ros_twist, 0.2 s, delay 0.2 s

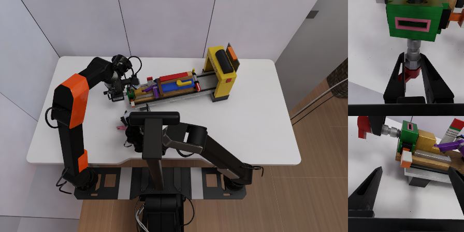R 278 109 75, 97 19 -14, 22 -94 26, 96. L 344 194 89, 23 8 -97, -94 -25 -24, 22. Camera -178 -37 896, 46 -2 -89, -1 -100 2

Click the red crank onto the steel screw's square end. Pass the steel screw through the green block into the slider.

right_twist: {linear: {x: 0.000, y: 0.000, z: 0.000}, angular: {x: 0.00, y: 0.00, z: 0.00}}
right_gripper: {position: 0.097}
left_twist: {linear: {x: -0.002, y: -0.001, z: 0.000}, angular: {x: 0.00, y: 0.00, z: 0.00}}
left_gripper: {position: 0.000}
